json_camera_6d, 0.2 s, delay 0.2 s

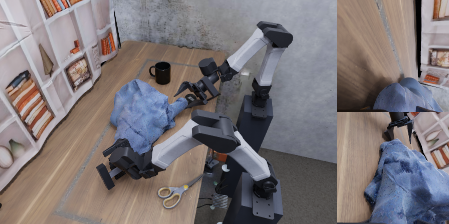R 58 -49 1098, -75 65 -13, -61 -75 -24, 73. L -182 144 950, -60 -17 78, -28 -87 -40, 73. Camera 807, 0 -73 -68
{"right": {"position": [0.058, -0.049, 1.098], "rotation": [0.256, 0.095, -0.962, -0.614, -0.753, -0.237], "gripper": 0.073}, "left": {"position": [-0.182, 0.144, 0.950], "rotation": [-0.752, 0.455, -0.476, -0.276, -0.874, -0.401], "gripper": 0.073}}

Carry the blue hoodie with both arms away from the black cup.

{"right": {"position": [0.058, -0.041, 1.102], "rotation": [0.233, 0.092, -0.968, -0.628, -0.746, -0.222], "gripper": 0.073}, "left": {"position": [-0.178, 0.141, 0.953], "rotation": [-0.759, 0.459, -0.462, -0.281, -0.871, -0.403], "gripper": 0.073}}
